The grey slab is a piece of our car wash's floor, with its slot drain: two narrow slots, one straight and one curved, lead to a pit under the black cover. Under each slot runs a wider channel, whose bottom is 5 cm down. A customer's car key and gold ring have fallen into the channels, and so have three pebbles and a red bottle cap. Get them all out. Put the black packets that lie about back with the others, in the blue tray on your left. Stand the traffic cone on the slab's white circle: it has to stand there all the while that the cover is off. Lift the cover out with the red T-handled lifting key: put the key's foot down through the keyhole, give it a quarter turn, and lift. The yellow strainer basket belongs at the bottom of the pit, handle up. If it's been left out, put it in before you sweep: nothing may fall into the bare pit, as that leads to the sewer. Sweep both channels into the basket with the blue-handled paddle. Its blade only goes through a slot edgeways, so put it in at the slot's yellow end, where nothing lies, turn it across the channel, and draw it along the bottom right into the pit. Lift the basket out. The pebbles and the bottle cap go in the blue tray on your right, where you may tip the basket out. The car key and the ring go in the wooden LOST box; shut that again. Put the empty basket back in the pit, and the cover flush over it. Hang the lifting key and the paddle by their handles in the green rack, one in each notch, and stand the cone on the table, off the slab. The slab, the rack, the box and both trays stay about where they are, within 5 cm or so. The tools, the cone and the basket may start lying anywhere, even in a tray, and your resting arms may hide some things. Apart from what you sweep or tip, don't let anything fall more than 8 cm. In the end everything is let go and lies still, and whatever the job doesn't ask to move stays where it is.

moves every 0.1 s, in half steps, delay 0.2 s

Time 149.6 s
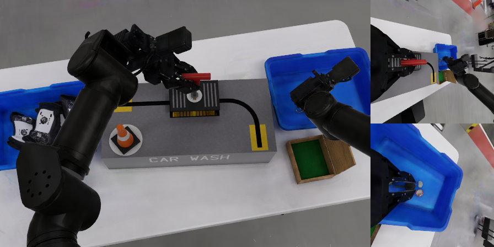C569 R607776374543586526552500415025e603673290 L509724363564576503502503400021e451664278

R501508492 L497512493
R501508492 L500510498
R501508492 L498514498
R501508492 L498516498
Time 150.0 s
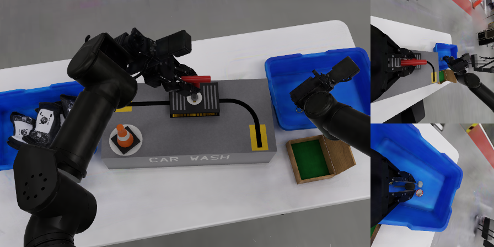C569 R607776374543586526552500415025e603673290 L509726362565576503502503400021e450665277

R501508492 L498518498
R501508492 L498518500
R501508492 L500518498
R501508492 L498518498
